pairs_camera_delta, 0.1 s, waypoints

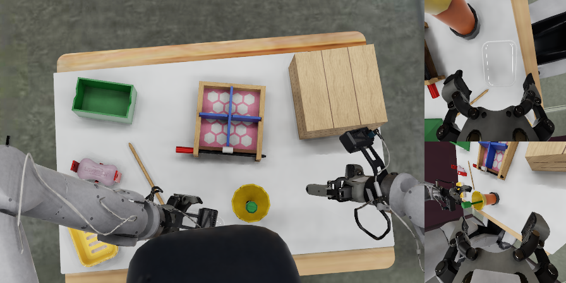R 237 84 1157, -65 -9 75, 75 -17 63, 120. L -52 196 1270, 50 19 84, -17 98 -12, 119. Camera 1345, 0 -17 -99

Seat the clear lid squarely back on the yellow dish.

R: position x=+0 y=+0 z=+0 rotation rx=-0.2 ry=+0.0 rz=-0.3 grip=+1 | L: position x=+12 y=+9 z=+10 rotation rx=+0.0 ry=+1.1 rz=-0.4 grip=+1
